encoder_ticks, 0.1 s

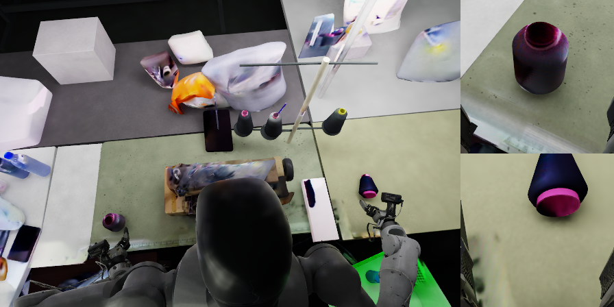R joints -137 -57 139 -95 -31 -22 22, 232 -630 112, 79 -14 -60, -25 -96 -10, 117. L joints 133 -7 -55 -112 -20 23 78, 206 508 121, 86 39 -31, 42 -91 3, 116. Camera 46 8 1277, 38 -3 -92, -10 -100 -1
486,1401,3633,962,1693,1792,2300,117,3563,1965,1426,771,1817,2308,2938,116

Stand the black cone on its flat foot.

495,1433,3624,986,1679,1800,2315,118,3563,1965,1426,771,1817,2308,2938,116
